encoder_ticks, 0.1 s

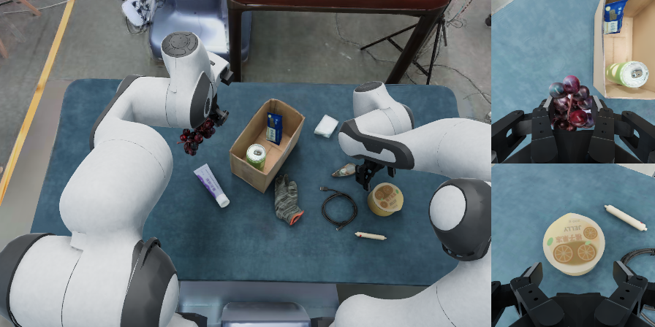R joints -38 28 36 -118 -37 106 124, 454 -361 84, -46 -32 -83, -53 85 -3, 85. L joints -2 -1 -7 -125 -5 131 -18, 552 150 268, 12 -9 -99, -54 -84 1, 43. Camera 31 53 1126, 41 0 -91, 3 -100 2
1612,2370,2461,702,1623,3255,3460,85,2021,2031,1972,624,1986,3542,1842,43

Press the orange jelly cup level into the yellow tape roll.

1579,2313,2487,665,1674,3271,3417,85,2006,2013,1953,620,1975,3601,1754,3
